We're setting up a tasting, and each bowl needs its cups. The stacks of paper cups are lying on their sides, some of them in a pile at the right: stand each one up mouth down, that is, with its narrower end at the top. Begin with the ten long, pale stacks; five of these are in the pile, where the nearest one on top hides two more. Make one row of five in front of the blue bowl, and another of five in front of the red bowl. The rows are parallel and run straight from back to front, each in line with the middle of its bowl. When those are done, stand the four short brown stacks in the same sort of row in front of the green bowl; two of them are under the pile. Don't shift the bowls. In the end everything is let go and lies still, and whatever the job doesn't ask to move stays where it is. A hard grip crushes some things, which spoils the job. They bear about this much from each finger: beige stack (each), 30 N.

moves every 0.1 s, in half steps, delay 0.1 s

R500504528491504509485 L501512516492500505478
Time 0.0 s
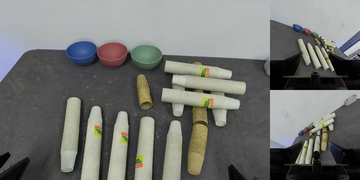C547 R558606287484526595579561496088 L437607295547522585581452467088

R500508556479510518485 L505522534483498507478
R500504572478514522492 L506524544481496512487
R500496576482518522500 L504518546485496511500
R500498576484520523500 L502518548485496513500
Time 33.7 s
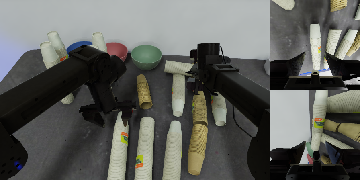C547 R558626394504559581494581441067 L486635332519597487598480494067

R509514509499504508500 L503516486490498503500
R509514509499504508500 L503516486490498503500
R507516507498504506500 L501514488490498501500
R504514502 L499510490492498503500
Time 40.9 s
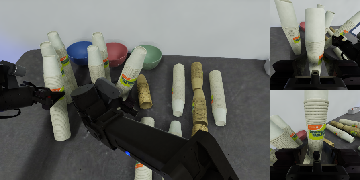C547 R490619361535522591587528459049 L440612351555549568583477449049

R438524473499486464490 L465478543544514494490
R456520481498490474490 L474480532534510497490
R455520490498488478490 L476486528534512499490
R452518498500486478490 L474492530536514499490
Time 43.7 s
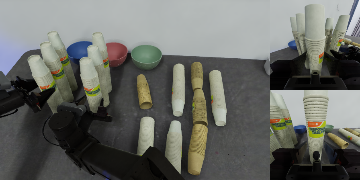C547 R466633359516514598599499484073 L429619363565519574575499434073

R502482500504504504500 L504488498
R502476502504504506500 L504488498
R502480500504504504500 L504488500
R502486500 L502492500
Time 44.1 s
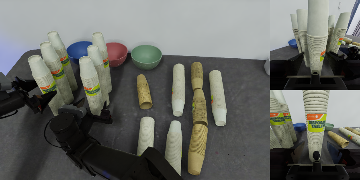C547 R467632359517513598599500483076 L429618362566518573574499433075

R500492478500498498500 L488496477505504508500
R496494454496496496500 L474500452505508516500
R504494444492490495500 L477510436508514525500
R511496443487486491500 L489518433509518531500
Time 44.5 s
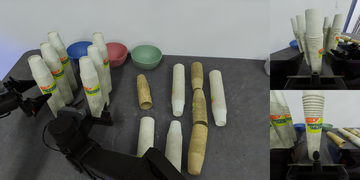C547 R467630352515515598599498485076 L425617356567521571571509430075

R529502458483486491500 L503520436511522533500
R537506465483486489500 L511518439513524533500
R544510474481488489500 L517516442511526531500
R549512482479490490500 L524514446511528531500
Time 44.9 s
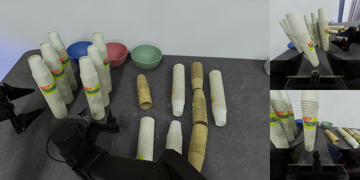C547 R474630345508524597599490494076 L426619345571530563557529423075

R552512494479494492500 L530512449510530529491
R552512502479496494500 L534508453510530527491
R555512510481498493500 L545506458506532526494
R555510514482500495500 L549504464504532528500
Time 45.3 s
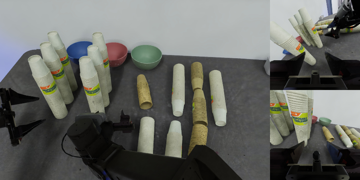C547 R484631345507535593599486498076 L432620337576539552535543417067

R554510520482504497500 L554506470502532528500
R552508522482504497500 L554508472500532528500
R550506526482506497500 L556508475496532528500
R548502528484506497500 L556508475494532529500
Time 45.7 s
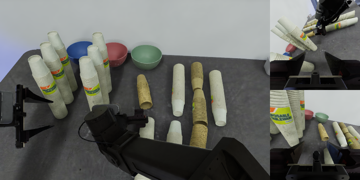C547 R495632350511545589599483496076 L443619333577552537508549413067

R549502530484506499500 L556508475494532529500
R549504530484506499500 L556510473494532529500
R549502530484508499500 L556510473494532529500
R546504528484508499500 L556510473494532529500
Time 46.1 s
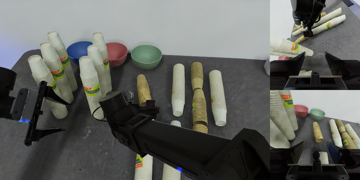C547 R504631356516553584598483492076 L455619330573566520480548415067

R546510528484508499500 L556510473494532529500
R548516528482508497500 L554510474496532528500
R548514526482508497500 L552512474498530528500
R546514524482506499500 L552512474500532528500
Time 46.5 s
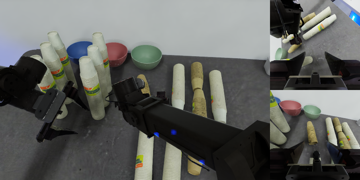C547 R514631362521560577597481488076 L466620327563577506454543422067

R544514525482506499500 L552514474504532528500
R544514525482506499500 L552516476506532526500
R544514521484506501500 L550518478508532525500
R544514519484506501500 L551522480510532525500
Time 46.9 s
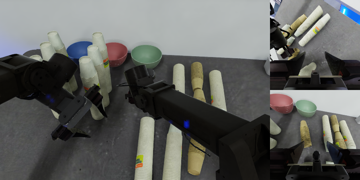C547 R522631367524567570597480486076 L478621324551586500433539438067

R542512519486506503500 L549524482514532523500
R540512519486506503500 L549528486516532521500
R539510517486504503500 L547530488518530521500
R539510515488504503500 L545530490522528520500
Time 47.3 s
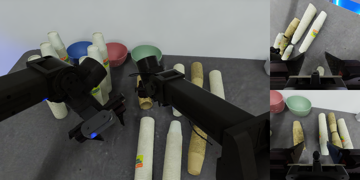C547 R530632372525572565597481483076 L488625321539592501417536458067

R537510515490502503500 L541528491524526520500
R533510515490502505500 L540526493526524520500
R529508514490502505500 L536524493528522520500
R531508512492502505500 L534524493528522518500
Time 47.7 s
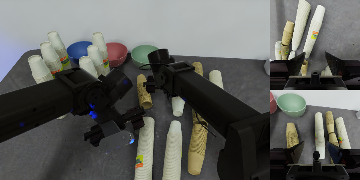C547 R537632376525575561597484481076 L497629320529595512407531479067

R529510512492502503500 L531524491530522518500
R529512514492500503500 L529524490530520520500
R517512507494500502500 L517518493519512515500
R514512505 L514516495517510513500
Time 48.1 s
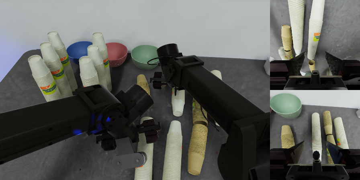C547 R542632378524578558597486479076 L504632318524594525403525497067

R510512505496498502500 L512518495517510513500
R515512507 L513518491517510513500
R514514505 L511518491511508509500
R508516503496500502500 L506520498509504507500
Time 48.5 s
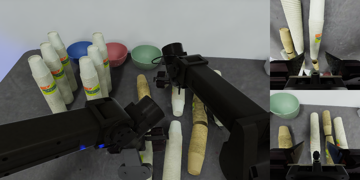C547 R545633379523578558597487480076 L507633317521592534402520505067

R504516506 L504522500509504507500
R506518506 L504522496507504507500
R506518504 L506520496507504507500
R504514504 L502516498504502506500
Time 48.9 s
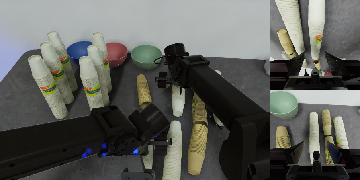C547 R546635380522579557597487479076 L508636317520590538402518509067

R500510502 L498514498
R500508502 L494510496
R500506502 L494510496
R500506500 L496508496
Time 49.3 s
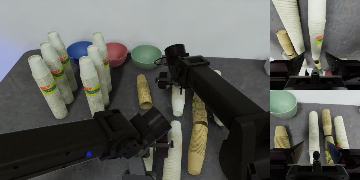C547 R546635380522579557597487479076 L509636317519590540402517509067

R500506500 L496508498
R500506500 L496508498
R500506500 L496506498
R500504500 L496504498
hold
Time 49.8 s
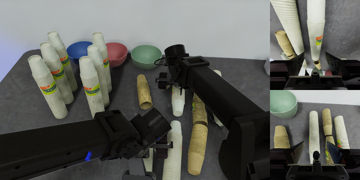C547 R546636380522579557597487480076 L508637317518590539402516509067

hold
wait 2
R502524506500498500500 L504524500
R503548514500494500500 L506548502
R505562518 L511558507
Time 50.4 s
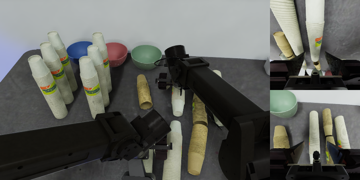C547 R546639381521579557597488481076 L508642316517591539401515509067

R507560517 L515552511
R505540514 L515536513
R505528512 L511526509
R503518508502498500491 L507514507502500498491
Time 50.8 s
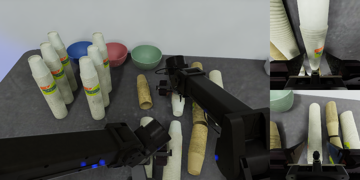C547 R548649384521580557598487482076 L510651318517591539402515509067

R500510506502498500491 L504508506502500498491
R500504504502500500482 L502502504500500498482
R500502500500500500482 L502500504500500498482
R500504500500500500482 L502500504500500498482
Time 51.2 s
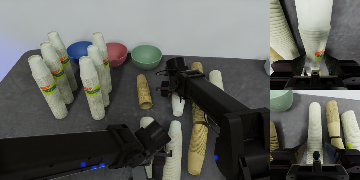C547 R548650384520579558598488483054 L510652318517590539402515509051

R500502500500500500482 L502500504500500498483
R500484498500500500484 L502482502500500498491
R500468498500500500487 L502464502500500498491
R500438498500500500488 L502436502500500500491
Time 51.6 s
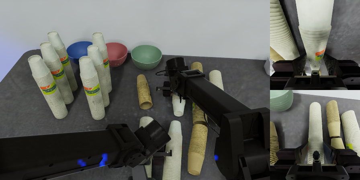C547 R548649384520580557598487483046 L509651318517591538401514509050

R500410500502500500491 L502412502
R500426502504500500491 L502436500
R500460500 L498474496
R500490498 L498496496
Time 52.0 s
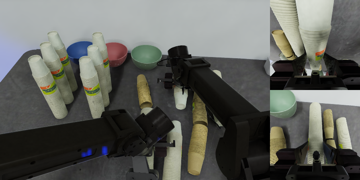C547 R548639384520579558598488483046 L510640319517591539402515509050

R500494498 L500496498
R498492502 L502494498
R498492502 L502494500
R498492502 L502494500
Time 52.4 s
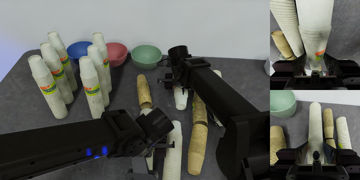C547 R548639384520580557598487483046 L510640318517591538402515510050

R500492502 L502494500
R500492502 L502496500
R500494502 L502496500
R500494502
R500494502
R500494502
R500496500
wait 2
R500504498
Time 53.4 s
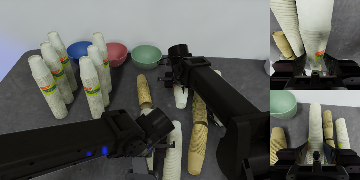C547 R548637384520579558598488483046 L510640318517591538402515510050

R500506498
R500504498
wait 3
R487488493499506508490 L488486497496494494490
R475474486499512516490 L474474496489488489490
R458468479500520526490 L457474491483478485490
R447470470499524534490 L445484488477472484490
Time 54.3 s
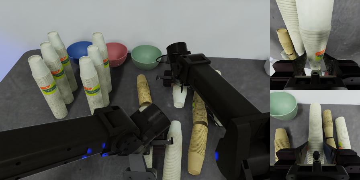C547 R544635382518581556597494477046 L507635318521591536402522502049

R445468466497528536490 L441492485475470484490
R447468466497528536490 L445492484474472482490
R449472466497530536490 L445494484474470482490
R449476464497532534490 L445494486474470480490
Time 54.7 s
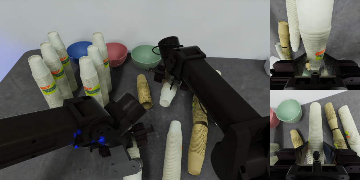C547 R534629376510584553591514461046 L495632316525593528407532479049

R449472464499532534490 L445494486476470480490
R447470464499532534490 L447492488476470478490
R447468464499532534490 L449492492478470478490
R449474462499532534490 L450490496480470476490
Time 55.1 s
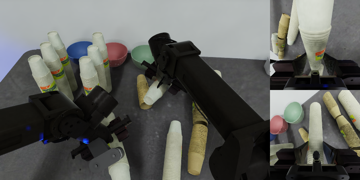C547 R524623370504586552577531444046 L484630315532592522419539457049

R447472460499532534490 L448490500480470476490
R445468464501532534490 L446488504482470473490
R443466466503532536490 L448488508484470471490
R445468464503532536490 L451488510486470471490
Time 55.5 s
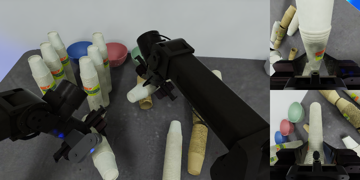C547 R514618363497585552557544431046 L473627316542589521436545437049

R445470464501532536490 L451488512486470471490
R445470462499532536490 L451488514487470469490
R443474460497530538490 L453490518487470467490
R444476458495528539490 L454490522489470467490
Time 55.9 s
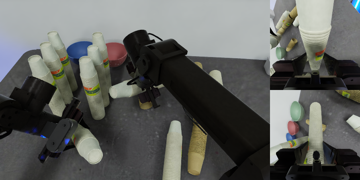C547 R503612356489583554532554422046 L462625320552582525459549423049

R444478458491528539490 L456492524489472467490
R446480456489528539490 L458494523489472467490
R448484454485526537490 L462496523489472465490
R448486456483526537490 L462496523489472465490
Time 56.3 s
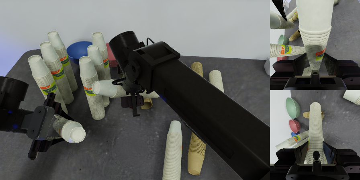C547 R492609348479582552505555416046 L452625325560573532486549414049

R451490460481526538490 L464496525491472465490
R451492460481526538490 L464496527491474465490
R451494466481524538490 L466496527489472465490
R452496472483524537490 L466496525489472465490
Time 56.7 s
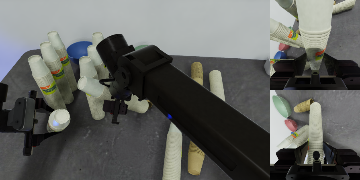C547 R483607341468582548481544412046 L443625331566563541513544411049

R452500480483524537490 L468496525487472467490
R453502484483524539490 L470496526487472467490
R455502492485522539490 L472494526487472467490
R456502498487522539490 L474492524487472467490
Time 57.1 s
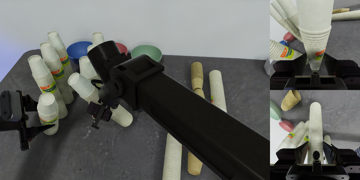C547 R475608338458578546459529414046 L436625336567555551538533414049

R458506505489522541490 L476492524487472469490
R458508507489520541490 L478492524487472469490
R463512511491518541490 L478494524487472469490
R467512511495516539490 L482496522490476471490
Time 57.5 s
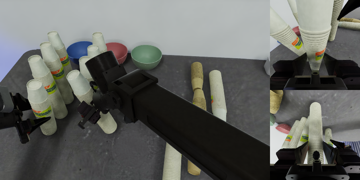C547 R469612340448570549442514420046 L431624341564548560559518422049

R477508508496510528490 L489496515492484479490
R480502506498506522490 L493500513494488480490
R484502505499504518490 L493504513495488482490
R486510503497502514490 L493506513495488484490
